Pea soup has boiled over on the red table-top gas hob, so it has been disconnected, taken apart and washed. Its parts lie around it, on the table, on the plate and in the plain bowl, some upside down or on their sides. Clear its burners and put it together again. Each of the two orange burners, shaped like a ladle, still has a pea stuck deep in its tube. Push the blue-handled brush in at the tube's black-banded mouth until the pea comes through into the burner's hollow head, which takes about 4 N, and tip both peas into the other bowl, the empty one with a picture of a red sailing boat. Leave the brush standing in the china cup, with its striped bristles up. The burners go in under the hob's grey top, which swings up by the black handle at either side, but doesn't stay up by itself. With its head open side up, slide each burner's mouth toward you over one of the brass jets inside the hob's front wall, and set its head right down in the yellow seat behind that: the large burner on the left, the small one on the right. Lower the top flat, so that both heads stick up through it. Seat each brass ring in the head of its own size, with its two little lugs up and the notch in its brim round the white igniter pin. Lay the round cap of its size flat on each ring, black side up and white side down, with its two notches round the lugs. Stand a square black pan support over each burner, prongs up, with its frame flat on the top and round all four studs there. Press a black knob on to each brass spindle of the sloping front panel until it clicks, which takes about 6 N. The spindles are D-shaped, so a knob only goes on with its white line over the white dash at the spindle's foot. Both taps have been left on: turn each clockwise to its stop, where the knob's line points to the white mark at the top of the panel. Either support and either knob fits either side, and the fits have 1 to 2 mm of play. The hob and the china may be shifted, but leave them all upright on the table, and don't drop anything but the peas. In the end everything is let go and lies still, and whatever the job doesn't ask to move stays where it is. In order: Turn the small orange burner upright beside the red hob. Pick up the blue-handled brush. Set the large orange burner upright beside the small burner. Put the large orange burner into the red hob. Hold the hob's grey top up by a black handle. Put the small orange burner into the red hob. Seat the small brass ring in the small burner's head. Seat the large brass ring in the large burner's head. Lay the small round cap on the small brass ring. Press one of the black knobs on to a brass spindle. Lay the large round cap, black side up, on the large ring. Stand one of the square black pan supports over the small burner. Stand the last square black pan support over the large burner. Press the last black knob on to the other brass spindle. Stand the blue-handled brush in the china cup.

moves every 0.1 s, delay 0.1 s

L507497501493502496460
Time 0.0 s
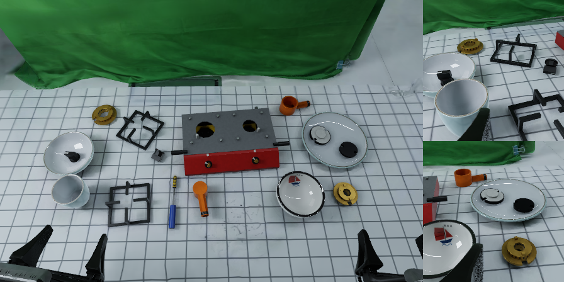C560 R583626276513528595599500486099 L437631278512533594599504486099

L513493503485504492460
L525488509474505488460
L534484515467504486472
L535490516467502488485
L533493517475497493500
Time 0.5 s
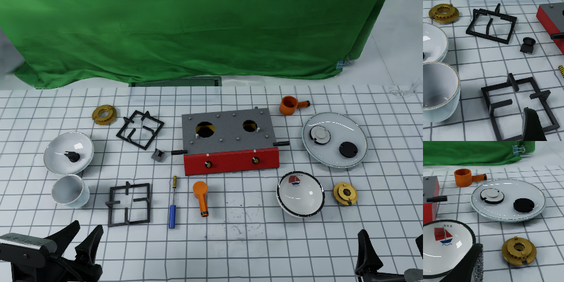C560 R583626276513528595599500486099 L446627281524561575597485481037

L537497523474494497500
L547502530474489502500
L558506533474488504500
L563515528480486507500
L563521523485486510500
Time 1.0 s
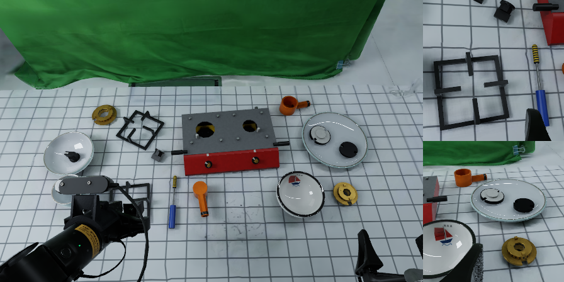C560 R583626276513528595599500486099 L466631291514586549599484499037

L562528516492486511500
L561529511496486511500
L554536506500488509500
L546540502502489508500
L528538500503493506500
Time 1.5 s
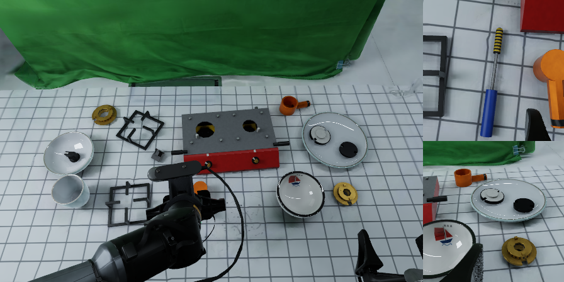C560 R583626276513528595599500486099 L491646295494590542599499516037

L514532501503496503500
L505518502
L503508501
L502503500
L500502499
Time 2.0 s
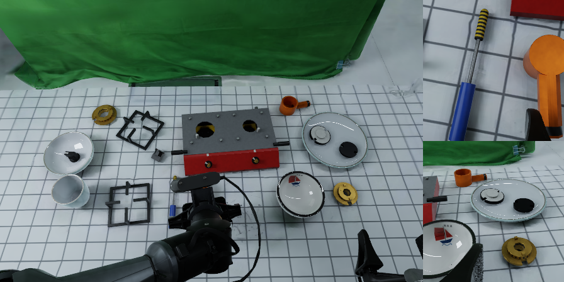C560 R583626276513528595599500486099 L494654296490589544598501520037

L500502499
L500502499
L500502499
hold
hold
hold
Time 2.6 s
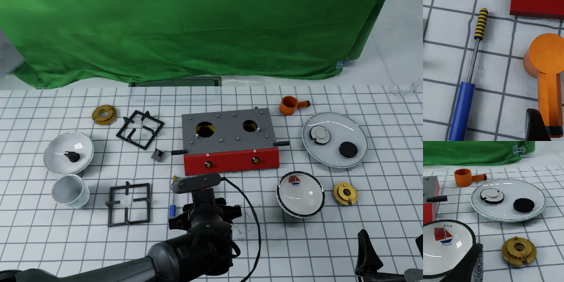C560 R583626276513528595599500486099 L494654296490589544598501520037

hold
L499510505
L498519510499499500500
L497523512
L497522513
L498513509
L498506505
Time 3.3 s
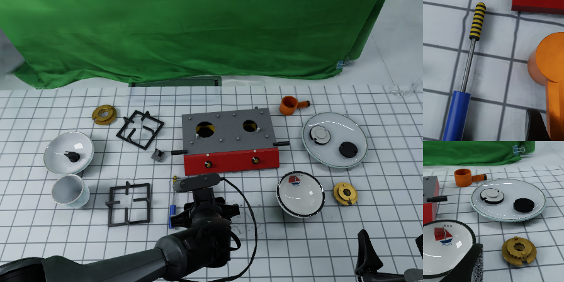C560 R583626276513528595599500486099 L494662299489589543598502520037

L499501503
L499500502
L499499502
L499499502
L499500502
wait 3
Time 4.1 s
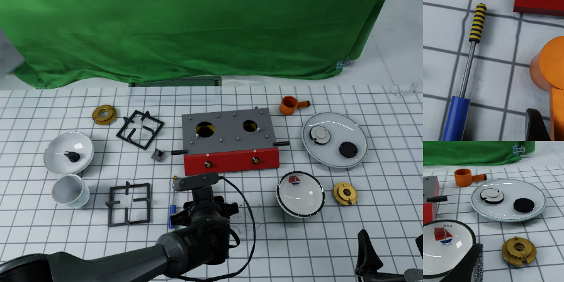C560 R583626276513528595599500486099 L494663299489589543598502520037

hold
L500499500500500500463
L500499500500500500463
L500500500500500500479
L500499500500500500483
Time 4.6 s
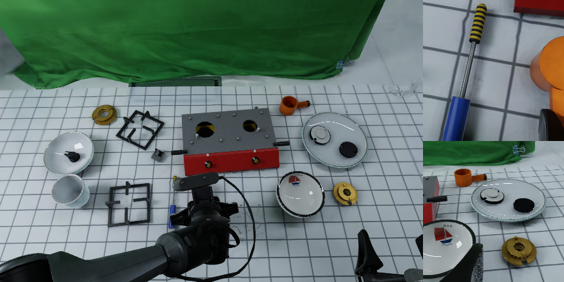C560 R583626276513528595599500486099 L494663299489589543598502520018

L500499500500500500483
L500500500500500500483
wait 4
R496496502493500505460 L502484501500500497490
R492491504487500511460 L504469502500499495490
R482483513479498519470 L513458510501496482490
R474477520474496524489 L522452518501494470490
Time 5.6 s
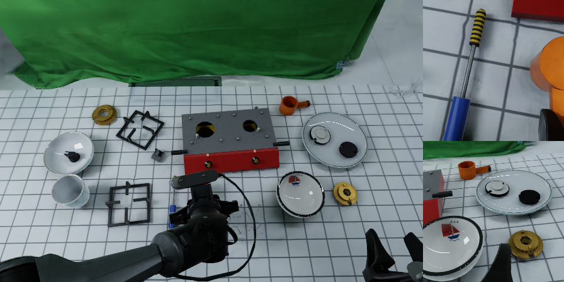C560 R581624277509541591599509486057 L495657300494590543598496521018

R466474532473493528500 L530452524502492460490
R460473540474491531500 L537451528503493455490
R457472549478489532500 L541448531505493453490
R456471554482488533500 L541446532506493452490
R462474559486488531500 L543444535507493451490
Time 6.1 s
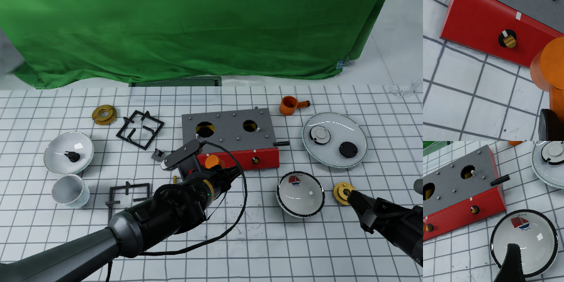C560 R566614295476567570588545487054 L507640312537579548577445532018

R466474561489488531500 L545442536507493451490
R472475564494489530500 L544442538509493451490
R476476566496489530500 L543443541510493451490
R483478568500490530500 L543446542512493452490
R488479569502491530500 L542447542513493452490
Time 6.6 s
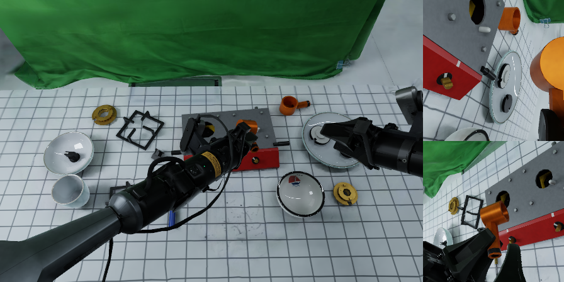C560 R555607323440557556563577489054 L525623328570538560524408530018

R489485566504492528500 L537450540514493454490
R487489562506494525500 L533454536514493457490
R483495546505496516500 L525461526512494465490
R479498531504497509500 L518467517511495473490
R482498514503497504500 L509474508507497483490
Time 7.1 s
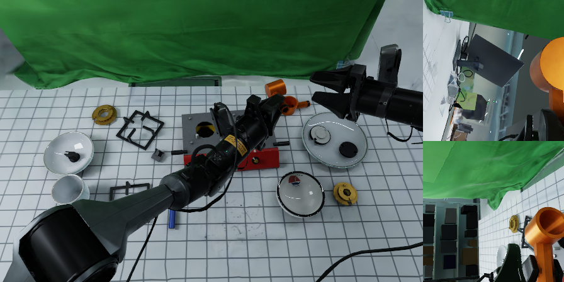C560 R550606347423535554537593493054 L538612343572493569474405516018

R490497506503499501500 L504479502505498489490
R496496503 L501482499504499493490
R499496502 L501484498504500495490
R499496502 L502485498503500496490
R499496502 L502485498503500496490
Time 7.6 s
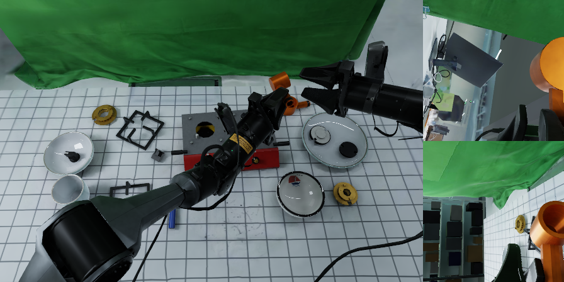C560 R548606348423533554536593495054 L539610344570486570468406514018

R499497501 L501487498502500497490
R500498501 L501491499
L500494499
L499496500
L499497500
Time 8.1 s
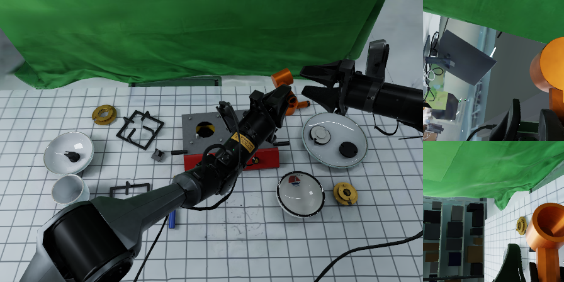C560 R548605349423533554537593496054 L539608343570484570466407512018

L499497500
L499498500
hold
hold
hold
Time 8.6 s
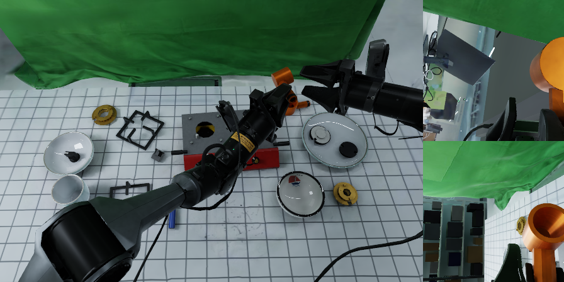C560 R548605349423533554537593496054 L539607343569483570466407512018

hold
R492504506
R483507512
R479509514499500501500
R479509514
R483507512
R485506511
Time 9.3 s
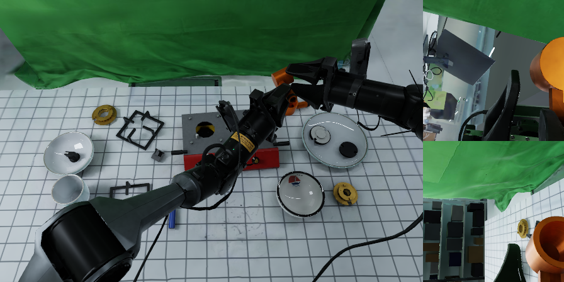C560 R541609354422532554536593496054 L539607343569483570466407512018

R491504507
R495502503
hold
hold
hold
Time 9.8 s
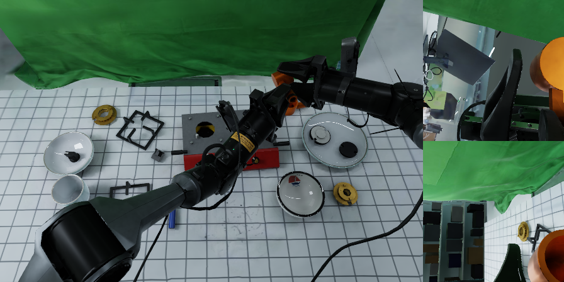C560 R539610355422533554536593496054 L539607343569483570466407512018

R499500500500500500460
R499500500500500500460
R500500500500500500461
R500500500500500500465
R500500500500500500465
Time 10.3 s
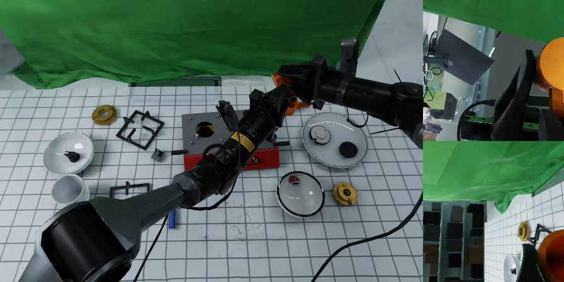C560 R538610355422533554536593496036 L539607343569483570466407512018

R500500500500500500465
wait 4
L501500500500500500519
L501500500500500500519
L501500500500500500514
hold
L493504491
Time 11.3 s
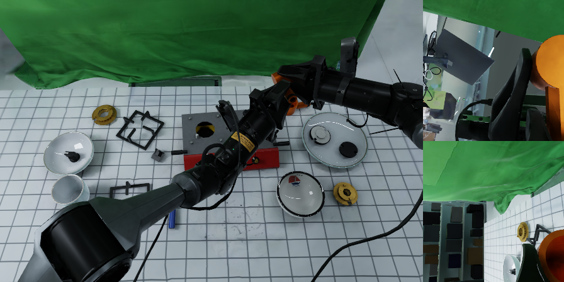C560 R538610355423533554536593496036 L539607343569483570465407512035

L484507482
L481509478
L482510478
L490508485
L497506491
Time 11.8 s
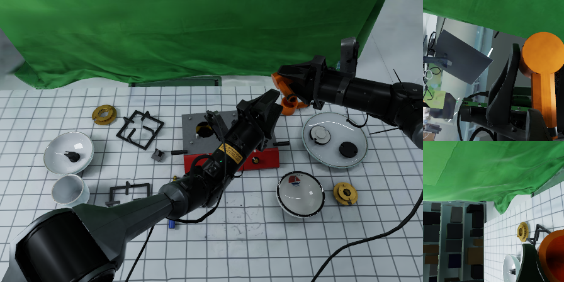C560 R538610355423533554536593496036 L532608337569482570465407511035

L501505495
L502505496
L502506496
L502506496
L502504497
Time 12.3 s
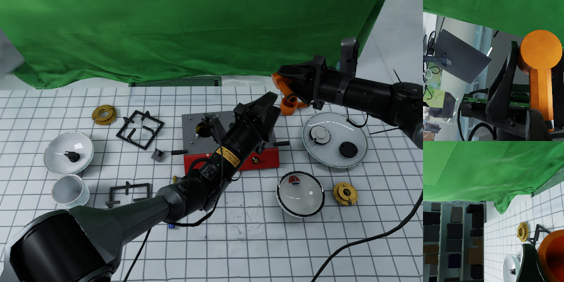C560 R538610355423533554536593496036 L532608336569482570465407511035

L501503499
hold
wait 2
R500484500 L494508497502495508500
R500469499 L489515494504490515500
R500463498 L480525488506484527500
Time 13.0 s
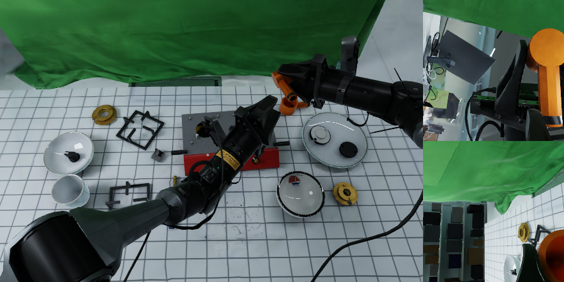C560 R539607356423532554536593495036 L531611335568486572470405509035

R500462496 L474532484506481535500
R500476496 L468539480504482541500
R500488497 L465543478503483544500
R500496498 L462545474501487546500
R500498498 L461545472499490547500
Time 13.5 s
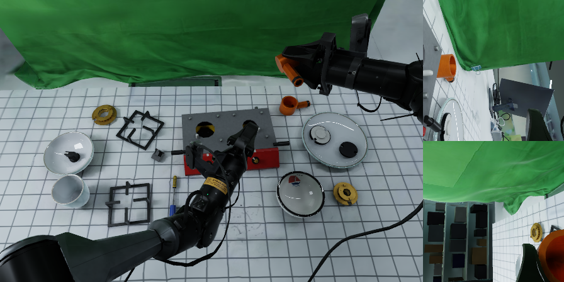C560 R538598356422532554535593496036 L517625326549512586523403501035

R501498498 L459545469496493547500
R501498498 L458545467495496547500
R500498498 L456545464493499547500
R500497499 L454545462491501547500
R500498499 L452543460489504546500
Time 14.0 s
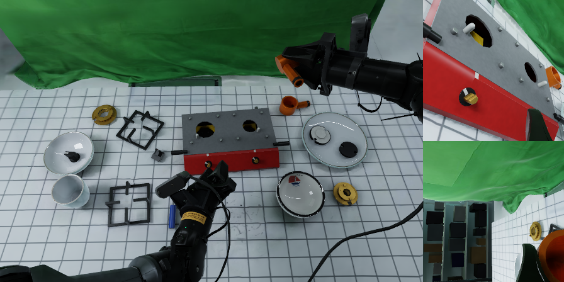C560 R538598355422533554536593495036 L499642311526543587577437509035

L451542458488506545500
L453538459487508542500
L455535460486509538500
L464527468488508530500
L472521474490507523500
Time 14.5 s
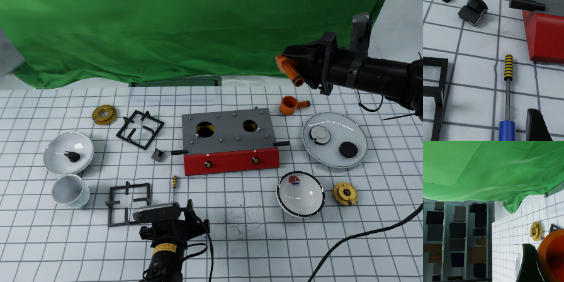C560 R538597355422532554536593496036 L479656295502565576599490506035

L485513485493505513500
L494507492496503506500
L499504496498502502500
L501503497
L501503498
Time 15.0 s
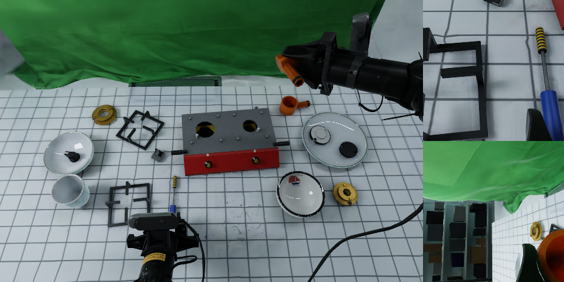C560 R538597355422532554536593496036 L475658292497568573600501503035

L501503498
L501503498
L500502499
hold
hold
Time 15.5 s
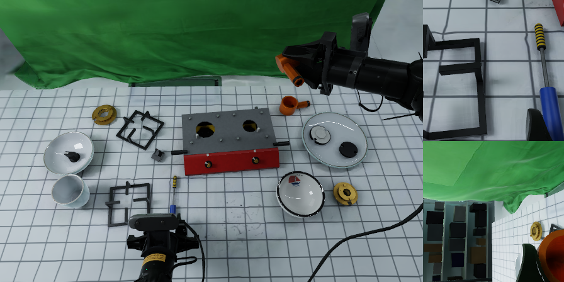C560 R538597355422532554536593496036 L475659291498569573600501502035

hold
hold
L501508510
L502516519
L502520521
L505518520
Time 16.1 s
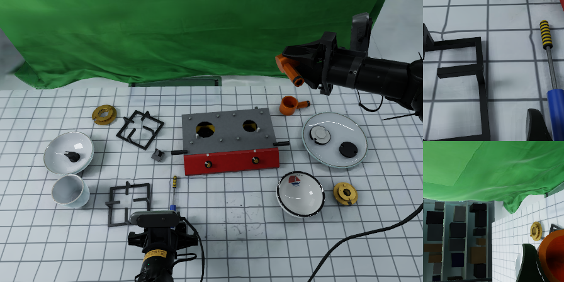C560 R538597355422532554536593496036 L474663295496569572600504502035

L506509514501500497500
L506503509501500497500
L505499505501500497500
L505499504
L504499503
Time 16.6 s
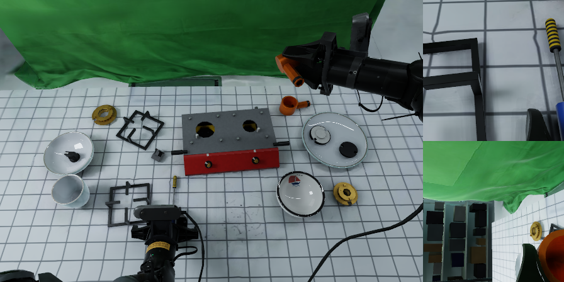C560 R538597355422533554536593496036 L475666297498569572600502501035

L504499503
L503499503
L502499502
hold
hold
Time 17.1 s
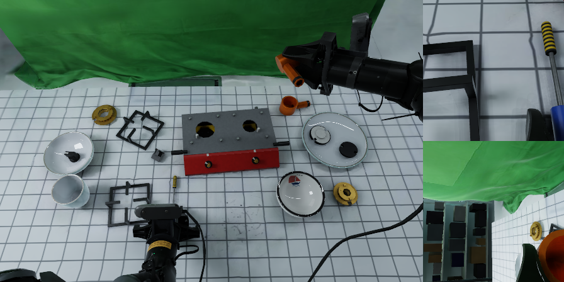C560 R538597355422533554536593496036 L476666298499569573600501501035

hold
L500500501500500500465
L500500500500500500465
L500500500500500500480
L500500500500500500488
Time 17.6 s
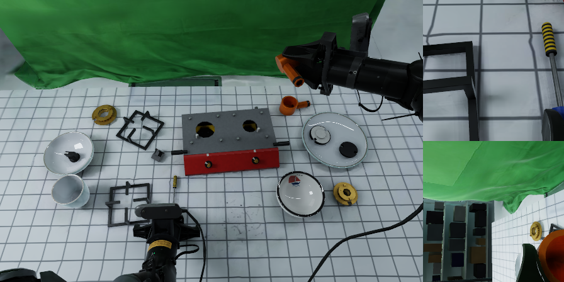C560 R538597355422533554536593496036 L476666298499569573600501501013

L500500500500500500488
L500500500500500500488
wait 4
R488516500501500493490 L503486500501499499490
R477532499502499485490 L506472500501499497490
R464550496505498474490 L524462504505494487490
R458561494509496467490 L540459506507490477490
R457562490514494462490 L555459505509487467490
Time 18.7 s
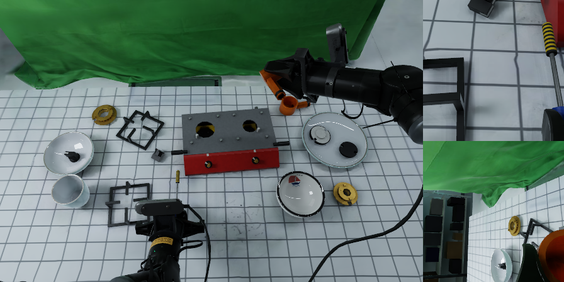C560 R527610352429547552556583501036 L483657299503566575599489506013

R457558487519491460490 L560458504510486461490
R461547486522490462490 L560460499509486459490
R465537487524489466490 L558462495507486458490
R474524491521491474490 L556463490505488458490
R482514494517492481490 L555463486504489457490
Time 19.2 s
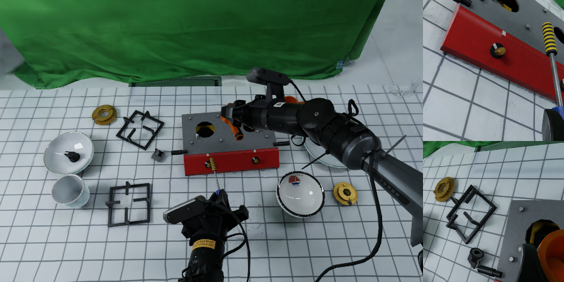C560 R508629344447564555584543532036 L509641299522549584574436519013

R491507499511496489490 L545467489503491461490
R499503504507499494490 L536470494502492465490
R502501506504501497490 L516480508502495478490
R503500506503502498490 L501488519502497489490
R503500505502502499490 L496495516501499496490
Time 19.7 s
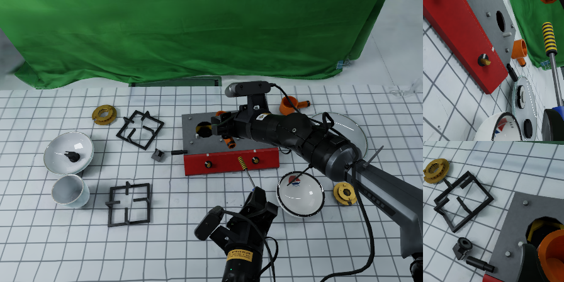C560 R505630342449564558586532540036 L522631299531536588538411523013

R503500506502502499490 L497498510
R503501504 L500499502
R502501503
R501501502 L500498499
L500498499
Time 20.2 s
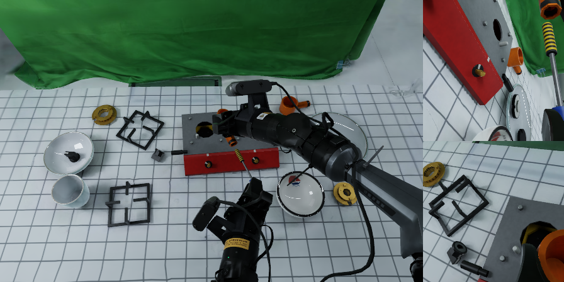C560 R506629344451563560587531539036 L521631302530536588536410524013

L500498500
hold
hold
hold
hold
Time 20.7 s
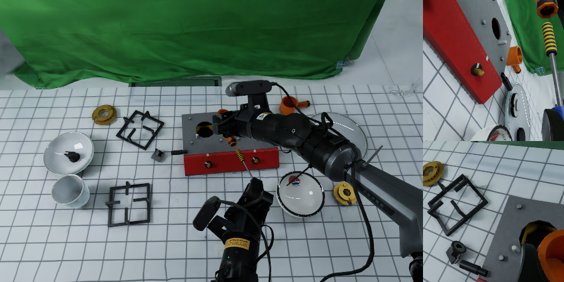C560 R506630344451563560587531539036 L521631302531536588536410523013

hold
hold
hold
L496500506
L493500513
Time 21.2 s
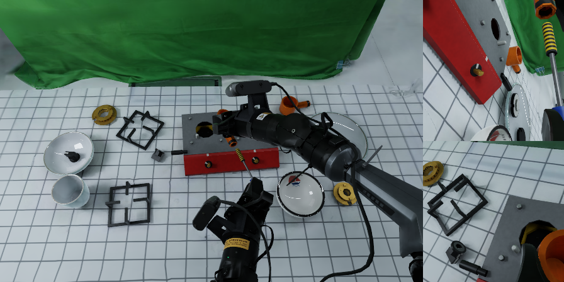C560 R506630344451563560587531539036 L521631302531536588537410523013

L492500517
L493500517
L496500511
L498500505
hold
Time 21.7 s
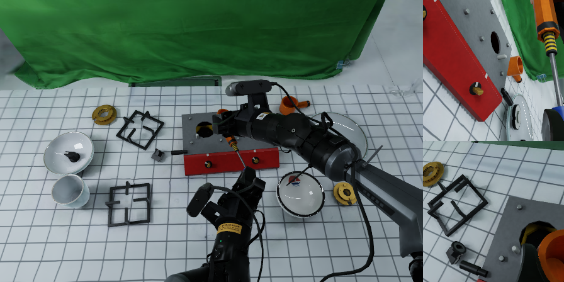C560 R506630344451563560587531539036 L518631308531536588538410523013

hold
hold
L497500507
L494501515
L492501520
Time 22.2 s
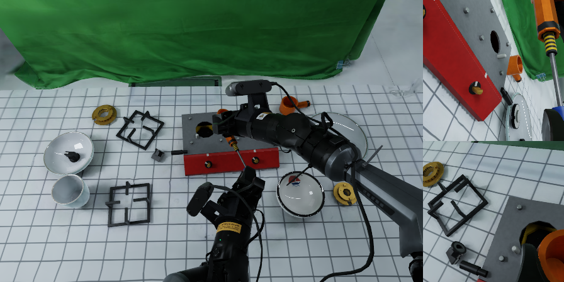C560 R506630344451563560587531539036 L518631310531536588537410523013

L492501522
L492502521
R498501497 L490502523
R496501494 L489502519
R497501496 L494502510
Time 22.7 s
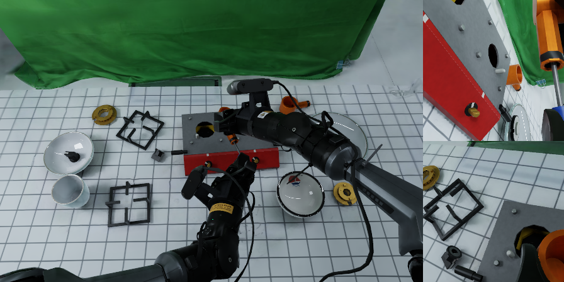C560 R506630344451563560587531539036 L514631318531536588537410524013

L499502503
L501502501
L501502501
hold
hold
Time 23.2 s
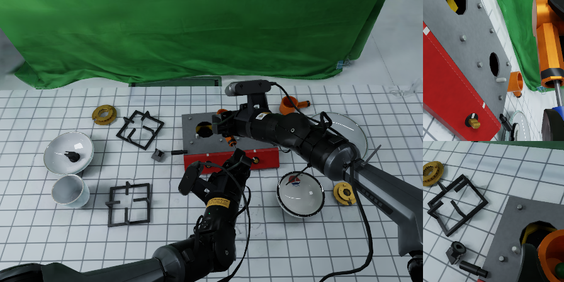C560 R506630344451564559587531539036 L514631319531536588537410524013

hold
hold
R501498501
R501498501
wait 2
L506498487
L511497474
L515497462
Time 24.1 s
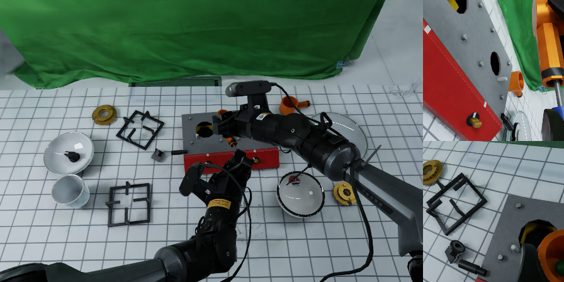C560 R506630344451564559587531539036 L515631316531535588537410523013

L517497457
L516497460
L513497466
L506498479
L502499489
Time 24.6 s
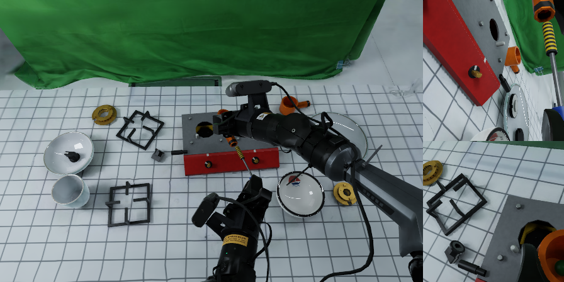C560 R506630344451564560587530539036 L522631301532535588536410523013

L498499496
L498499498
L499500498
L499500498
hold
